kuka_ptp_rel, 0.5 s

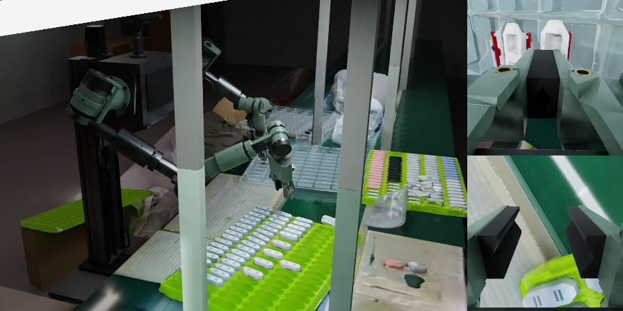R joints 151 -96 -82 -58 32 107 -27, 523 -18 90, -4 51 -86, 81 -49 -33, 34. L joints 42 71 -30 -113 -60 136 -97, 322 421 45, -6 54 -84, 7 -84 -54, 0. Camera 938 -1677 846, -32 88 -34, 94 34 0

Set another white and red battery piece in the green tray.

R: PTP_REL {A1 -1.43, A2 -9.56, A3 -4.96, A4 5.96, A5 6.57, A6 -17.37, A7 -22.85}
R: GRIP(35.4)
L: PTP_REL {A1 -2.07, A2 -0.57, A3 3.07, A4 0.50, A5 -2.23, A6 -2.45, A7 -1.95}
